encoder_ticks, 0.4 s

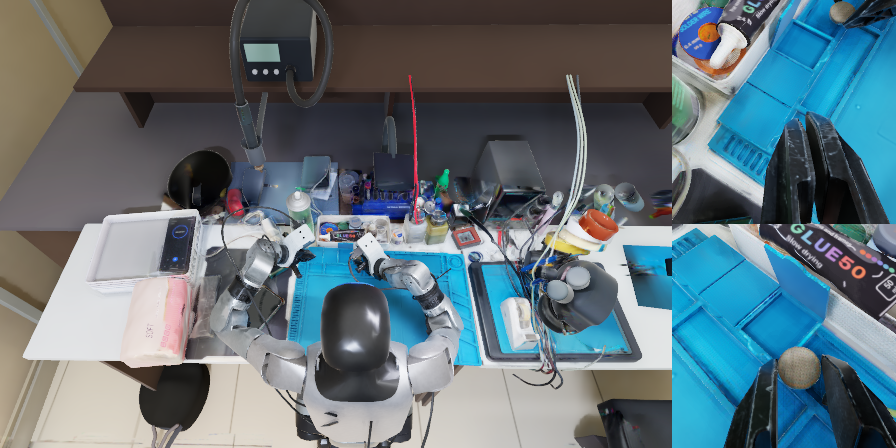R joints -48 -27 18 -17 60 74 -13, 344 -12 36, 58 53 -61, 67 -74 -1, 22. L joints -54 61 -17 -15 -34 70 -55, 326 116 78, 37 -61 -70, -86 -52 0, 0. Camera -198 23 982, 57 3 -82, 2 -100 -2
1501,1739,2249,1857,2728,2895,1898,22,1429,2741,1850,1876,1657,2850,1426,0

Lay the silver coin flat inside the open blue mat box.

1509,1829,2208,1844,2754,2946,1761,12,1429,2741,1850,1876,1657,2850,1426,0
